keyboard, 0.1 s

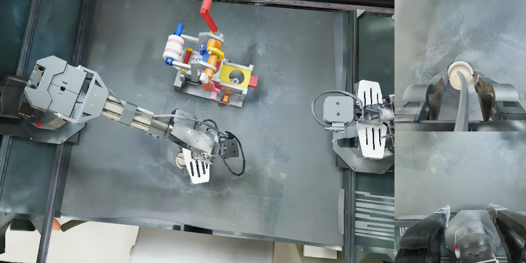R 318 675 134, -26 97 1, 7 0 100, 50. L -35 869 83, -27 96 -5, -17 0 98, 36. Camera 919, 1 98 19, 100 -1 0

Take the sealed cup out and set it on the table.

R> x1 L> a1 x36
